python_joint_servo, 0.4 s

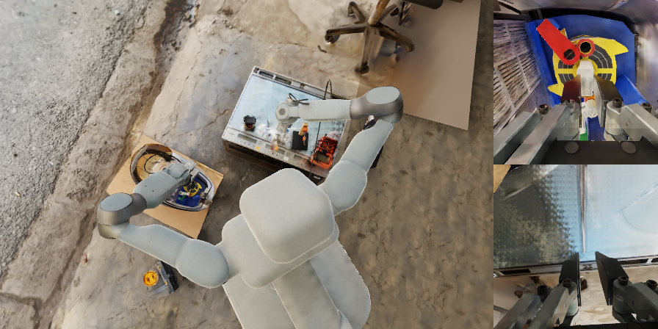R joints 28 27 -91 108 -35 -25 -70, 456 -418 298, 31 -43 -85, 82 57 1, 18. L joints -19 -52 103 -89 -76 42 4, 402 218 125, 0 0 -100, -88 -47 -1, 12. Camera 23 89 1531, 23 -13 -96, -49 -87 0
right.servo_j([0.482, 0.472, -1.587, 1.883, -0.614, -0.439, -1.213])
right.gripper.move(0.018)
left.servo_j([-0.338, -0.900, 1.805, -1.552, -1.318, 0.728, 0.063])
left.gripper.move(0.012)

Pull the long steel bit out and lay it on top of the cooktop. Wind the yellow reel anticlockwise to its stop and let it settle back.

left.servo_j([-0.243, -0.842, 1.653, -1.554, -2.029, 0.677, -0.486])
left.gripper.move(0.006)
